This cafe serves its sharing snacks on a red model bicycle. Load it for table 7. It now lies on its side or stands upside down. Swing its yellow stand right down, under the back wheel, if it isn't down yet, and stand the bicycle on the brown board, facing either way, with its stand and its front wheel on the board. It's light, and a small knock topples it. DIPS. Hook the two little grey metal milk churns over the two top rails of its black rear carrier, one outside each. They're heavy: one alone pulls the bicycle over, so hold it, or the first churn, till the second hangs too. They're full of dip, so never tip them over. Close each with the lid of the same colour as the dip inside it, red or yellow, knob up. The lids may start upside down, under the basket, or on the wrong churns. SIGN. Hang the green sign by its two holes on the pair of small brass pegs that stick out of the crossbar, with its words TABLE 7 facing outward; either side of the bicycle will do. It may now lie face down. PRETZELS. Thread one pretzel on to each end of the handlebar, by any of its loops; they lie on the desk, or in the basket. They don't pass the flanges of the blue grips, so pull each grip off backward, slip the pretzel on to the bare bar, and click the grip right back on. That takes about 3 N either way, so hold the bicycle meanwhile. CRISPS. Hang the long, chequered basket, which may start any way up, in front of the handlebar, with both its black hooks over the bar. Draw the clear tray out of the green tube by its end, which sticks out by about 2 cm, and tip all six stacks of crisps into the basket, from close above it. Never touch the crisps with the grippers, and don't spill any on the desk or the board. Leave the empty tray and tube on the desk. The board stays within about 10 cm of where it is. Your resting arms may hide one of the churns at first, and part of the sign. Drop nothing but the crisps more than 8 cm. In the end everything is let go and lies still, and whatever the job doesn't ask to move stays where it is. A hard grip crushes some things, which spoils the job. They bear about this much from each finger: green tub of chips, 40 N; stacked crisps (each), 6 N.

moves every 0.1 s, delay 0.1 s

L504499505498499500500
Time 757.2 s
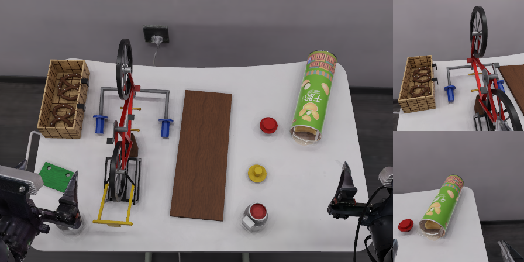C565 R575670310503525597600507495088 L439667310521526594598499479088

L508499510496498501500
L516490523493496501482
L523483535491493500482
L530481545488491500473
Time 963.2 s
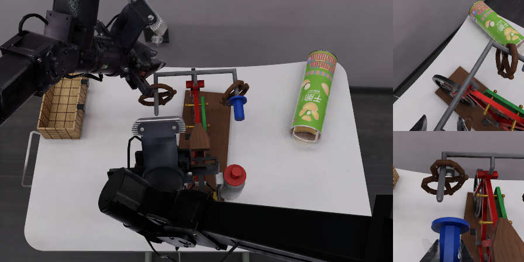C565 R486668322496547588600499505017 L485656356564568536552497415024

R492502513 L508515496497533517500
R495500511 L507512493497528514500
R497499506 L504508492497520510500
R497500502 L501505494498513506500
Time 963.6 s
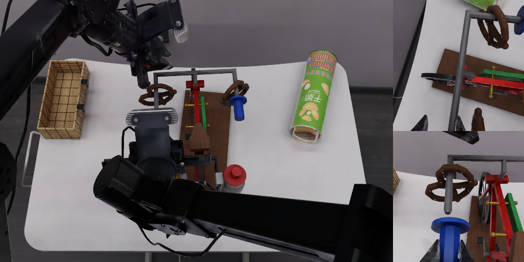C565 R483669327496547588600500505017 L488662357556582511516502401023

R497500500 L500502495498507503500
R498500500 L500500496499503501500
R498500500 L501499496
R498501500 L501498497
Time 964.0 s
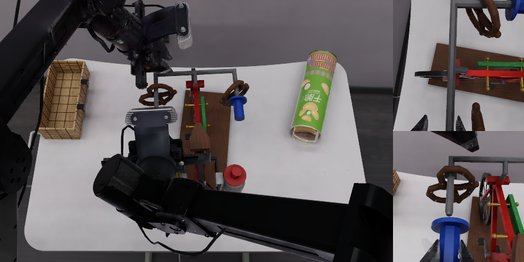C565 R483669327496547588600500505017 L488663357553585506507502400023

R498500500 L501498498
R498500500 L501497498
R498501500 L501497498
R498500500 L501498498
R498500500 L501497498
R498501500 L501497498
R498501500 L501498498
R498500500 L501498498
R498500500 L501497498
R498501500 L501498498
R498501500 L501498498
R498500500 L501498498
R498500500 L501498498
R498501500 L501498498
R498501500 L501497498
R498500500 L501497498
R498500500 L501498498
R498500500 L501498498
R498500500 L501498498
R498501500 L501498498
L501498498
L501498498
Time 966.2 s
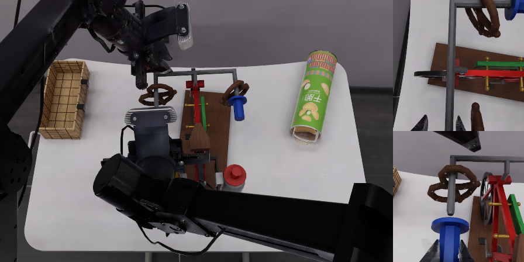C565 R483669327495547588600500506017 L488663357553585506507502400023

L501498498
L501498498
L501498498
L501498498
L501498498
L501498499
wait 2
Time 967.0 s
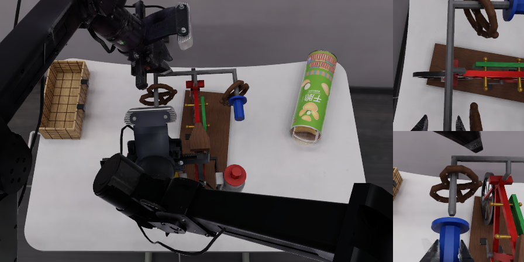C565 R483669327494548588600501506017 L488663356553585505507501400023

hold
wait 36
R500500501 L503505500
R500500502 L505510500
R500500503 L509515500
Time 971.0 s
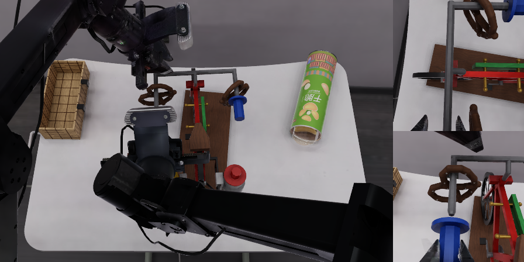C565 R483670327494548588600501506017 L489664356554584505507501400023

R499500504 L512518501
R499500504 L510515502
R499500504 L507513502
R499498503 L503510502
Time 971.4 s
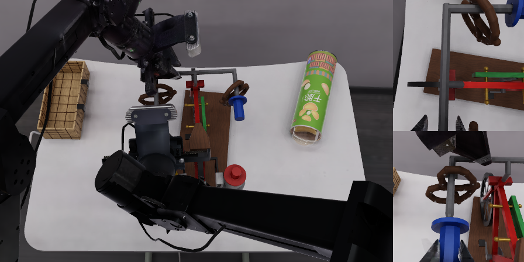C565 R483670329495548588600500506017 L492668356554584505506502400023

R498498501 L501508501
R498499500 L500507501
R498499500 L500506501
R498499500 L500506501
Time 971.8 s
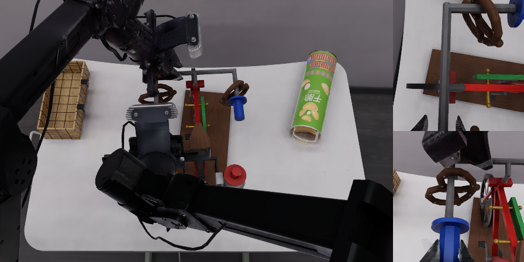C565 R483670329495548588600500506017 L493668356555584505507502400023

R498499500 L500506501
R498499500 L500506501
R498499500 L500506501
L500506501
L500506501
L500505501
L500506501
L499504501
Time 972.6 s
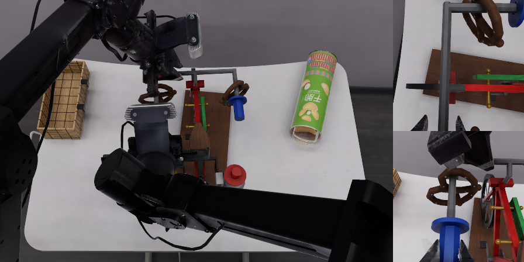C565 R483670329494548588600501506017 L493669356554584505507501400023

L499504501
L499504501
L499504501
L499504500
L499504501
L499503501
L500503501
L500503501
L499503501
L499503501
L499503501
L499503501
L500503501
L499503501
L499503501
L499503501
L499503501
L500503501
L500503501
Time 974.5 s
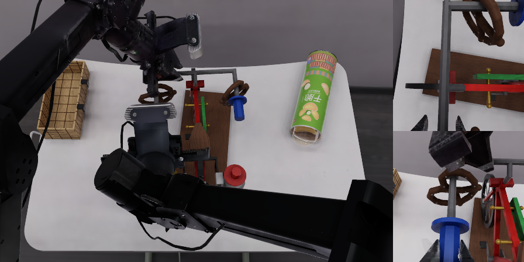C565 R483670329494548588600501506017 L493669356554584505507501400023

hold
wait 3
R500499501
R500499502
R500500503
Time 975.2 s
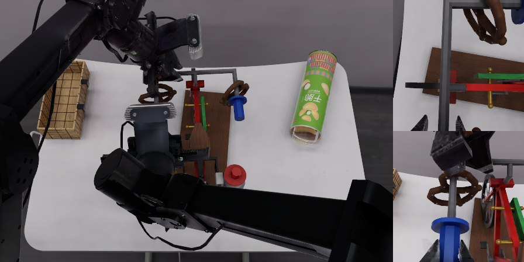C565 R482670329494548588600501506017 L493670356554584505507501400023

R501501504
R501501504
R500500504
R499500503
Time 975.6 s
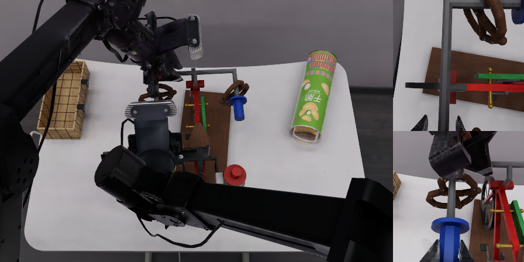C565 R483670330495547588600501506017 L493670356554584505507501400023

R499500503
hold
hold
hold
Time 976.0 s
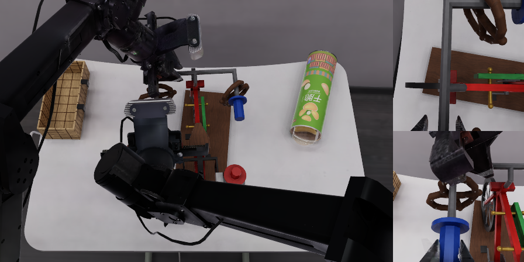C565 R482670331495547588600501506017 L493670356554584505507501400023

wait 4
L500500500500500499477
L500500500500500499477
L500500499500500499491
L499499501500500500493
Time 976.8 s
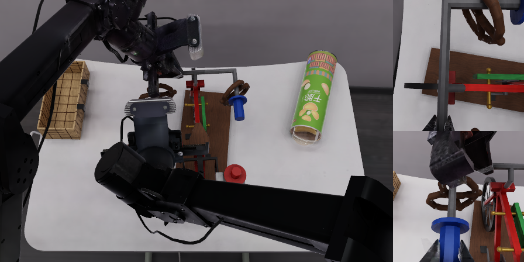C565 R482670331495548588600500506017 L493670356554584505507501400008

L499499501500500500493
L499500500500500500493
R500500502
R500500503
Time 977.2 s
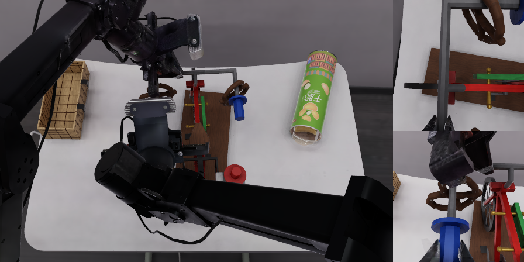C565 R482670331495548588600500506017 L493670356554584504507501400008

R500500507
R500500509
R499500509
R498499509
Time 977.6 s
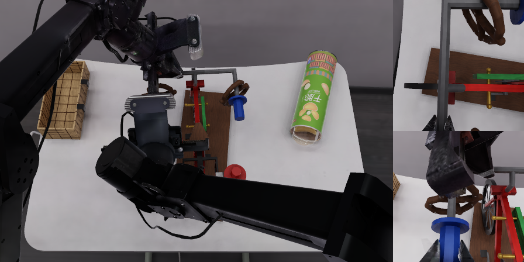C565 R482670333494548588600500506017 L493670356554584504507501400008

R499499508 L500499499
R500500507 L500500498
R500500504 L500500498
R499500502 L500500498
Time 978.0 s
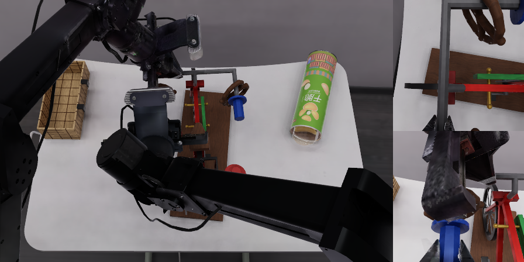C565 R482670336494548588600500506017 L493670356554584505507502400008

R499500502 L500500498
R500500502 L500500498
R500500500 L500500499
R500500498 L500499501
L500500501499500500515
L500500500499500500515
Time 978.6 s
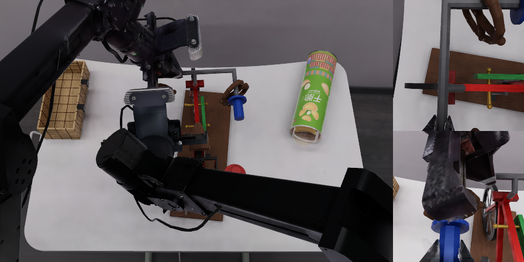C565 R482670336494548588600500506017 L493670356554584505507502400009

L500499500500500500511
hold
hold
hold
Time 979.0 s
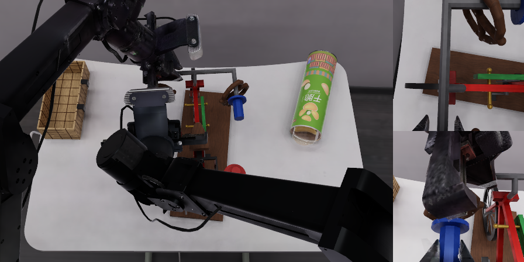C565 R482670336494548588600500506017 L493670356554584505507502400021

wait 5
R500500499500500500520
R500500499500500500520
R500500500500500500515
hold
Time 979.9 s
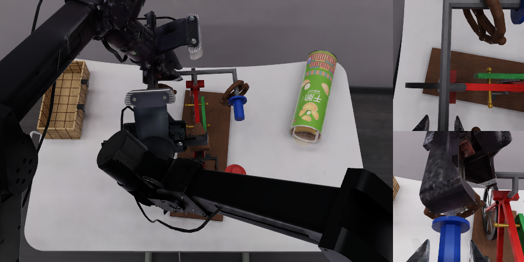C565 R482670335494548588600500507034 L493670356554584505507502400021

hold
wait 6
R501495494 L496494500
R501492487 L492488499
R505486479499501500500 L485479499500497500500
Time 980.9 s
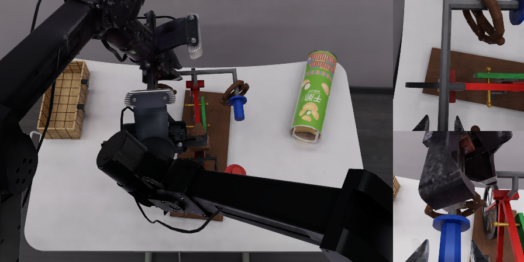C565 R482669334494548588600501507035 L492669356554584505507501400021

R511484475497501501500 L480471499500494500500
R532481486488502504511 L477467501500480499500
R549480498479503508511 L475470502499467499500
R562484508474504510515 L472479504499459499500
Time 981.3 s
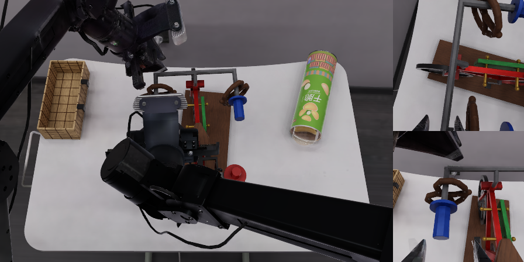C565 R489661328492555583600506505042 L484660355553584512523500403021

R565490509472503511510 L469485505499456499500
R563497512473501510515 L463495503499455500505
R561502516476500509510 L458501502500455500505
R559511519479499508514 L456505501500455500500
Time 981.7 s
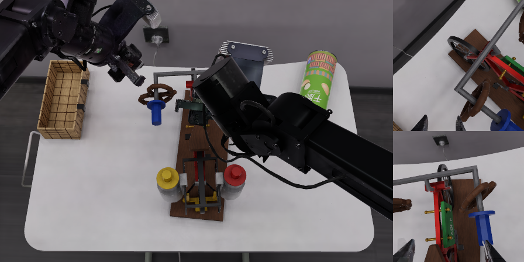C565 R515655335488577562597522492061 L472656354539585535569498428024

R558515521480498507510 L456507501501455499500
R554521523482498507513 L457509500501455499500
R552528523483497507509 L457511499501455500500
R548536523484497507510 L457513498501455500500
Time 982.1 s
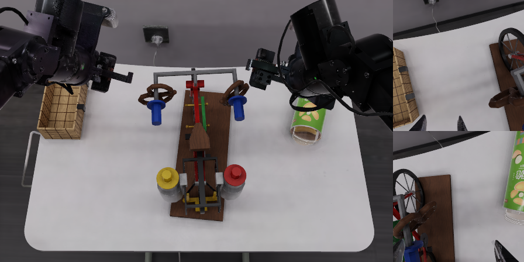C565 R539661346482588543594528482078 L457660352515586548597497475025

R545539524485497507507 L457515498501455500500
R540544524487498507500 L460518497501455500500
R536548522488498507500 L463521497501455501500
R530546520489498507500 L468527496500455501500
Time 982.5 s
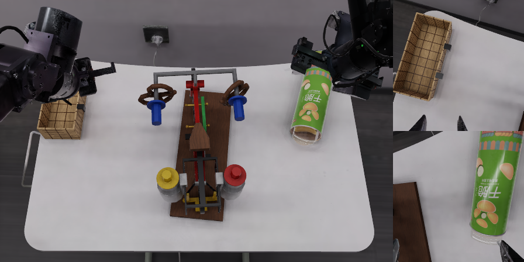C565 R559677356476593526592531475086 L442667350488587548595497530025

R526543519490498506500 L471531494499455501500
R520534514492498505500 L475534493499455501500
R515528510494498505500 L479536494500455502500
R508518506496498504500 L483538494500455502500
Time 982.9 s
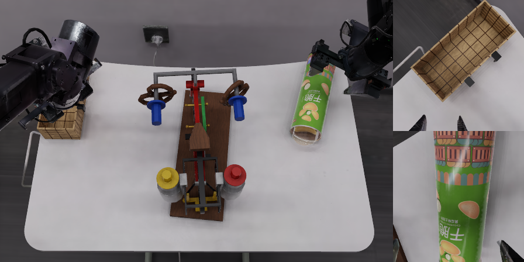C565 R570692364471594516590533471086 L434680348466589531566499575025

R504511503497498504500 L485538494500455503500
R499505499498498503500 L487533494500461503500
R496502497498498503500 L487528493500466503500
R496501497498499502500 L489518495501476503500
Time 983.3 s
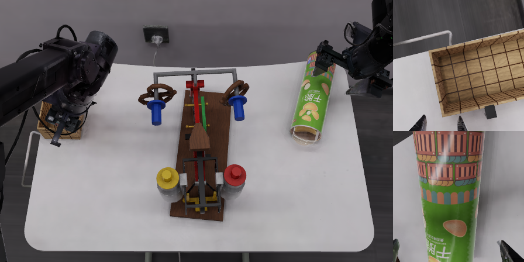C565 R573696366469594514589533470086 L431695346455589509520500598025

R496502497 L492511495500484503500
R496502497 L495504496500492503500
R496502497 L496501497499497502500
R496502497 L496499497
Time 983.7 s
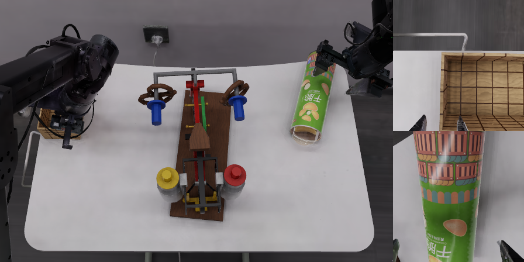C565 R573696366469594513589533470086 L429699346453588501501499600025

R496502497 L496500497
R496502497 L496500497
R496502497 L496500497
R497501498 L496500497
R498500499 L497500497
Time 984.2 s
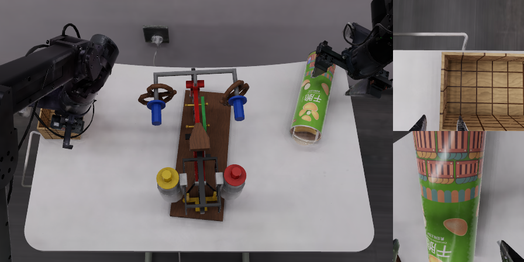C565 R572696366469594512589534470086 L429699346454589501501499600025

L497500497
L496500497
L496500497
L496500497
L496500497
L496500497
L496500497
L496500497
L497500498
L497499499
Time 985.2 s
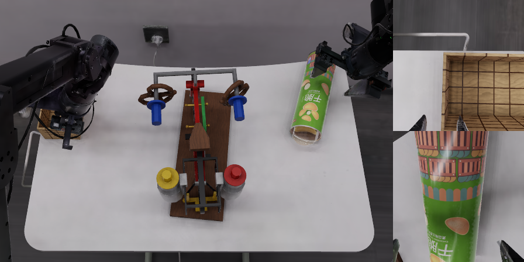C565 R572696366468594512589534470086 L429699345453588500501500600025

L497499500
L498499500
L498499500
L498499500
L498499500
L498499500
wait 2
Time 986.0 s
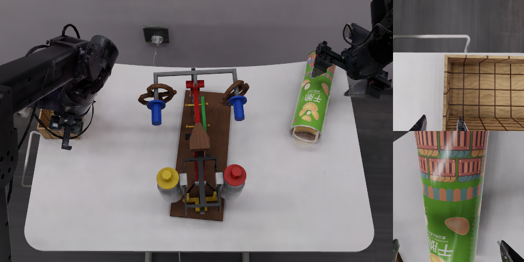C565 R572696366468594512589534470086 L428699345452588500501501600025

hold
hold
L497504501
L495508500
L493514501
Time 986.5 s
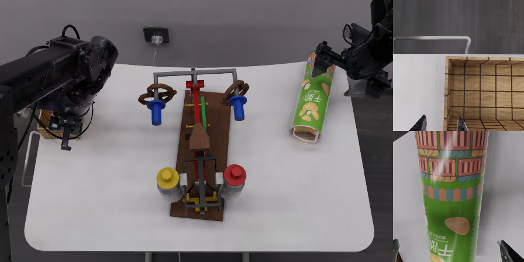C565 R572696366468594512589534470086 L428699345452588500500501600025

L492517502
L491518503
L491517503
L494512503
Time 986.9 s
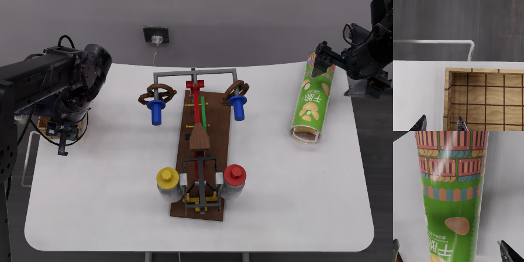C565 R572696366468594512589534470086 L424706344452588499500501600025

L496508503
L499504503
L500502502
hold
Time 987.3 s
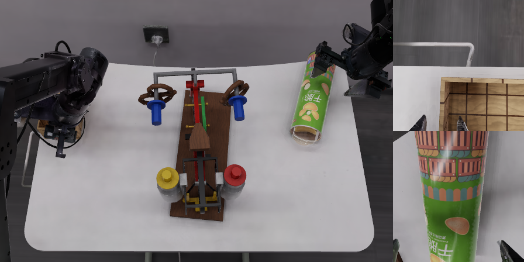C565 R572696366468594512589534470086 L423708345452588499500501600025

hold
L500501501500501500474
L500501501500501500474
L500501501500501500488
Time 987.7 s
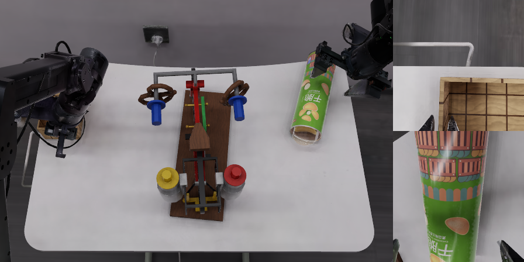C565 R572696366468594512589534470086 L423708345452588500500501600008

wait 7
L500493500
L500486500
L503473501500504500498
L506461504501509500498
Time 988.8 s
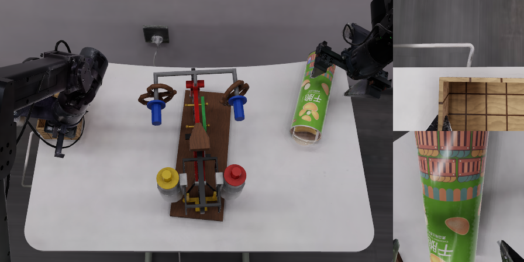C565 R572696366468594512589534470086 L423707344452588499502502600003

L516455511502522500498
L524455515502534500498
L535456524502537501498
L541456532502535501498
